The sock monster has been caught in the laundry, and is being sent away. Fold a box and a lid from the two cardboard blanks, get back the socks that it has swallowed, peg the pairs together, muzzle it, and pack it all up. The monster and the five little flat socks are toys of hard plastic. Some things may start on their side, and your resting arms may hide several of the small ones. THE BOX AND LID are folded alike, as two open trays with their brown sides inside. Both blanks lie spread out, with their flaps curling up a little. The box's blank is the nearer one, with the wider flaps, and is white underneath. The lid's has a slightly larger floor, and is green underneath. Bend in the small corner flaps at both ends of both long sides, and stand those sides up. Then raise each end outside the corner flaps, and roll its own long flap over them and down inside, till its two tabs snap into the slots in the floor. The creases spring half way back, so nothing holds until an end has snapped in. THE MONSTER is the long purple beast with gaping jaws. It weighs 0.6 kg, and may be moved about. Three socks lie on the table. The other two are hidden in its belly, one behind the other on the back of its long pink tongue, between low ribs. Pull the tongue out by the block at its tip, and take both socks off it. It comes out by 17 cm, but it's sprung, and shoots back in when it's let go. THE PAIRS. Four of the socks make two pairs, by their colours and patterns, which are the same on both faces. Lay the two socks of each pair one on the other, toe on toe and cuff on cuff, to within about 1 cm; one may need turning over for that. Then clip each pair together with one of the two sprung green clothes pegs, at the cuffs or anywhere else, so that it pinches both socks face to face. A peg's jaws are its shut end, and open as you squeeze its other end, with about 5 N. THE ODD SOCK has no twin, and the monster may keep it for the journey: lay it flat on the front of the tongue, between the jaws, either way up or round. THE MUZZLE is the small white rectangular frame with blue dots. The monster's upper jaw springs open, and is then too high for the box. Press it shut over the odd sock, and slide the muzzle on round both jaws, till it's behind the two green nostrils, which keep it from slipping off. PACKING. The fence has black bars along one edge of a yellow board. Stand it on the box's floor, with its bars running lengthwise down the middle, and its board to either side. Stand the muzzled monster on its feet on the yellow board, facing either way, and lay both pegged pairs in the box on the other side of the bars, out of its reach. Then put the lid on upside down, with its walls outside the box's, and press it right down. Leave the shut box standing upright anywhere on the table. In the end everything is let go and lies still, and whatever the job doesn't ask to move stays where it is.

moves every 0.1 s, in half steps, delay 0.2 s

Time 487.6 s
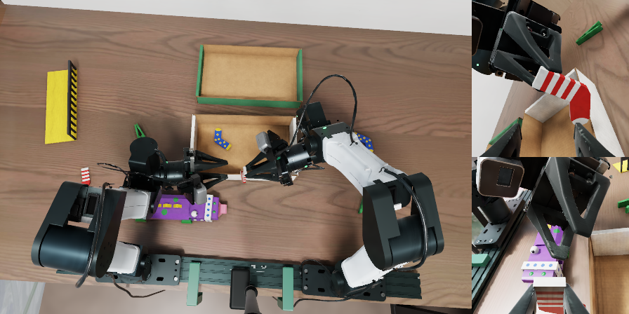C572 R507693305407530478486528595018 L497695307599511512500573432037

R504460504501504512490 L505516488488500501500
R504460502501504512490 L505516486488500501500
R504460502503504512490 L505516486488502503500
R504460502503504512490 L505516484488502503500
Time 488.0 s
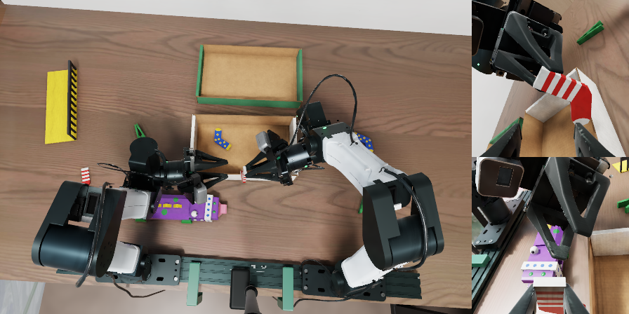C572 R507693305407530478486528595018 L498694307599511512500573432037

R504458504503504512490 L505512486492502501500
R504458504501502512490 L505508488
R502460504501502512490 L505510488
R502458506503504512490 L505514486490502501500
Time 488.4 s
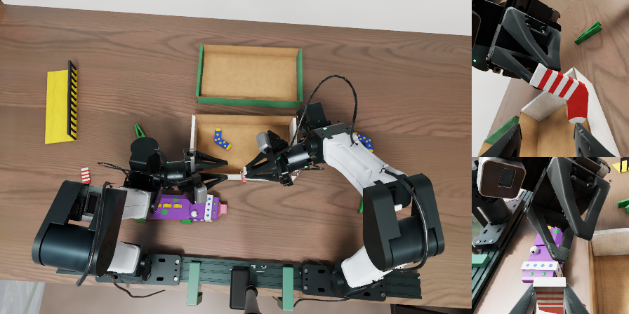C572 R508693304407530478486528595018 L498695307599512512500572431037

R503458510505504512490 L505512486490502501500
R503460508505502512490 L505512486490502501500
R502460506503502512490 L505512486490502501500
R503458508505504512490 L505512486490502501500
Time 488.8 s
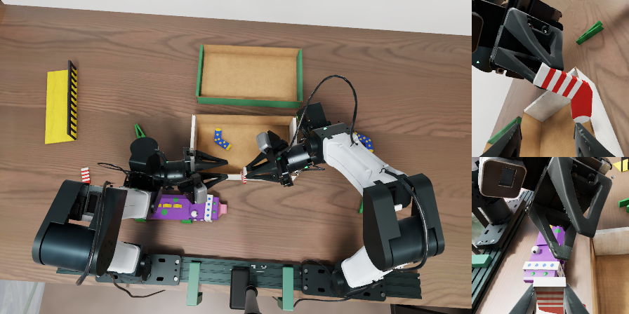C572 R508693304407530478486529595018 L498695307599511512500573431037

R503458510505504512490 L505512486490502501500
R503460508505504512490 L503512488492500503500
R503460508505502512490 L501510490494500502500
R502460506503502512490 L500506494
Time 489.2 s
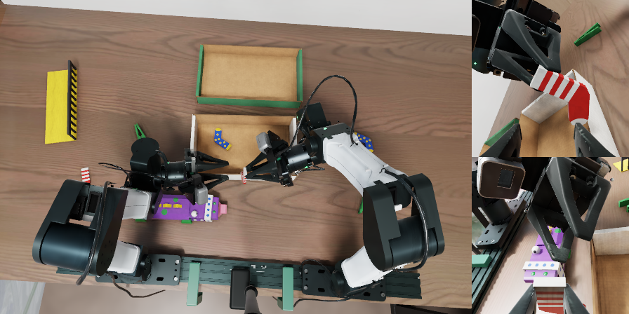C572 R508693304407530478486529595018 L498695306599512511499571430037

R502458506503504512490 L500504496
R503458510505504512490 L500502496
R503460508505504512490
R502460506503502512490
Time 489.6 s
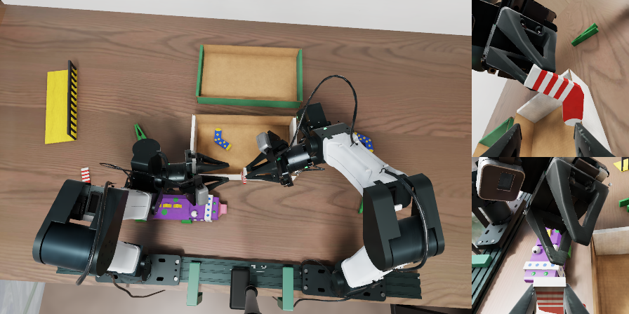C572 R508693304407530478486529595018 L498696306599512511499570428037

R502460506503502512490
R502460506503504512490
R503458510505504512490
R503460508505502512490
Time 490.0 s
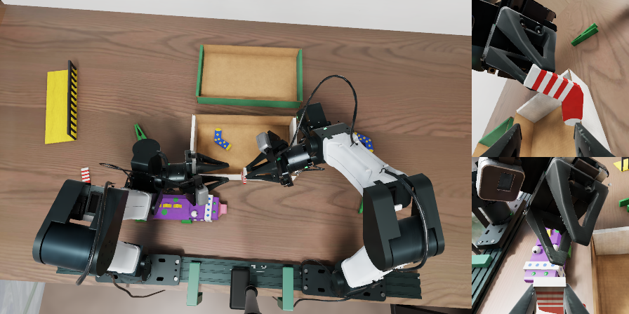C572 R508693304407530478486529595018 L498696306599513511499569428037

R502460506503502512490
R503458508505502512490
R503458508505504512490
R501458510507504512490
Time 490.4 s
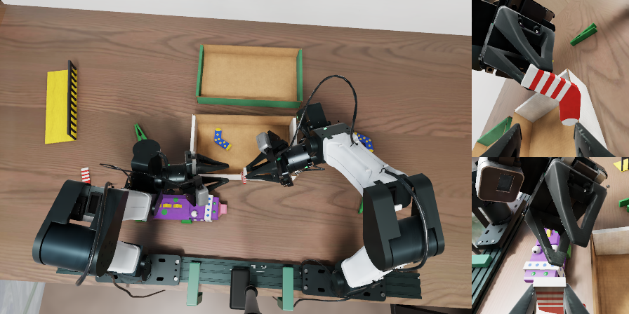C572 R508693304407530478486529595018 L498697306599513511499569428037

R503460508505504512490
R502460506503502512490
R502460504503502512490
R502460506503502512490
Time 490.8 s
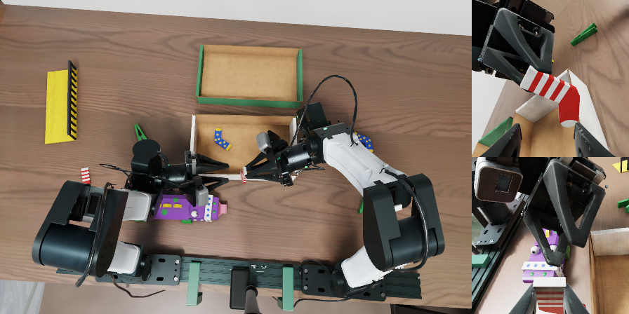C572 R508693304407529478486528595018 L498696306599513511499570428037

R503460508505502512490
R503460508505502512490
R503460510505504512490
R501460510505504512490
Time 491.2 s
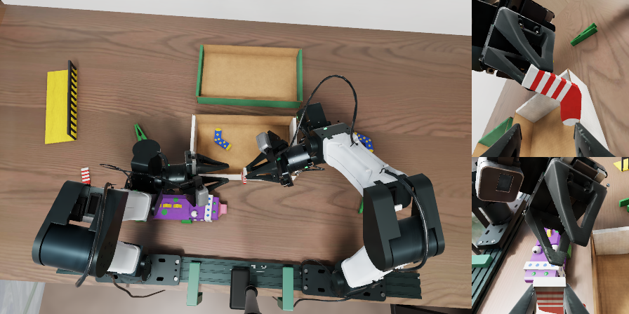C572 R508693304407530478486529595018 L498696305599513511499570428037

R503460508505504512490
R502460506503502512490
R502460506503502512490
R503460508505502512490
